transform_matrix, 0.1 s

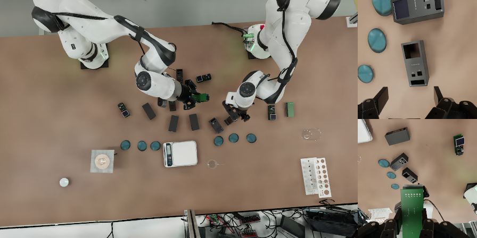R 367 68 381, 6 61 -79, -100 10 0, 35. L 418 328 101, 16 14 -98, -89 -40 -21, 74. Camera 584 -39 1525, -11 1 -99, 7 100 0
right matrix: -0.078 -0.995 0.059 0.367 -0.787 0.098 0.609 0.068 -0.612 0.001 -0.791 0.381; gripper: 0.035
left matrix: 0.422 -0.892 0.163 0.418 -0.905 -0.404 0.137 0.328 -0.056 -0.205 -0.977 0.101; gripper: 0.074

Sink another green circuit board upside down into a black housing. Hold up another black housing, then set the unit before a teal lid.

right matrix: -0.078 -0.995 0.060 0.367 -0.786 0.098 0.610 0.068 -0.613 0.000 -0.790 0.382; gripper: 0.000
left matrix: 0.443 -0.890 0.111 0.417 -0.887 -0.453 -0.089 0.340 0.129 -0.059 -0.990 0.094
